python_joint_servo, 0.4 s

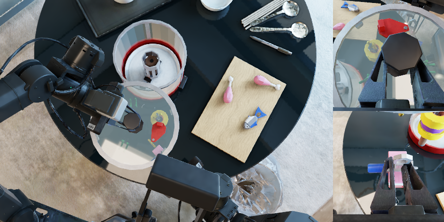R joints 62 99 -27 -64 -7 -26, 245 29 185, 42 82 -40, 89 -45 0, 10. L joints -23 81 -82 46 -42 69, 292 118 293, -8 -82 -57, -100 9 1, 26. Camera 239 19 960, 15 6 -99, 34 -94 0
right.servo_j([1.089, 1.720, -0.470, -1.117, -0.124, -0.461])
right.gripper.move(0.010)
left.servo_j([-0.404, 1.414, -1.436, 0.811, -0.737, 1.210])
left.gripper.move(0.026)

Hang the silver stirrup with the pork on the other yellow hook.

right.servo_j([1.094, 1.718, -0.477, -1.125, -0.129, -0.460])
right.gripper.move(0.004)
left.gripper.move(0.000)
